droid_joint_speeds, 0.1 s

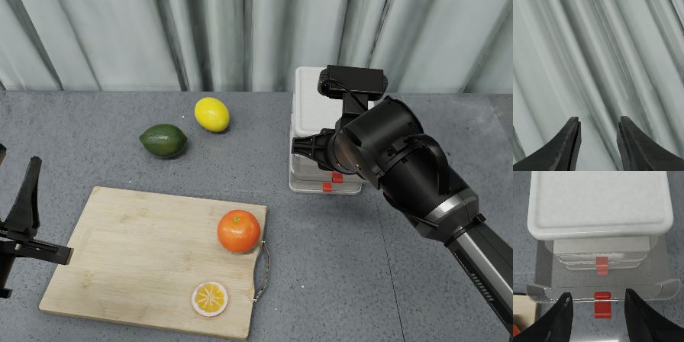R joints 32 102 -103 -19 63 40, 409 -106 184, 59 -2 -81, -4 -100 -1, 31. L joints -1 39 -34 34 -28 -13, 246 233 348, 90 -21 39, -5 -92 -38, 23. Camera 2 4 653, 62 2 -78, 3 -100 0

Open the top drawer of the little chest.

[-0.07, 0.19, 0.04, 0.00, -0.22, -0.01, 0.70, 0.00, 0.00, 0.00, 0.00, 0.00, 0.00, 0.77]
